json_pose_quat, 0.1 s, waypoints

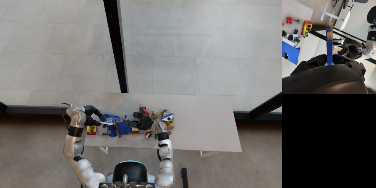R 302 30 231, 8 95 -29, -36 30 89, 9, tips -19 82 125, -19 96 121, -51 43 53. L 291 159 280, -55 -82 -17, 64 -29 -71, 30, tips 20 62 126, 16 94 125, 47 33 51. Camera 31 -30 1110, 45 -1 -89, 0 -100 2
{"right": {"position": [0.302, 0.030, 0.231], "rotation": [0.140, -0.122, 0.793, 0.580], "gripper": 0.009, "thumb": [-0.019, 0.082, 0.125], "index": [-0.019, 0.096, 0.121], "middle": [-0.051, 0.043, 0.053]}, "left": {"position": [0.291, 0.159, 0.280], "rotation": [0.056, 0.480, 0.595, -0.642], "gripper": 0.030, "thumb": [0.020, 0.062, 0.126], "index": [0.016, 0.094, 0.125], "middle": [0.047, 0.033, 0.051]}}

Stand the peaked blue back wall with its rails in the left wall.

{"right": {"position": [0.304, 0.028, 0.230], "rotation": [0.142, -0.123, 0.793, 0.579], "gripper": 0.000}, "left": {"position": [0.283, 0.177, 0.265], "rotation": [0.070, 0.374, 0.565, -0.732], "gripper": 0.028, "thumb": [0.020, 0.063, 0.126], "index": [0.016, 0.093, 0.124]}}
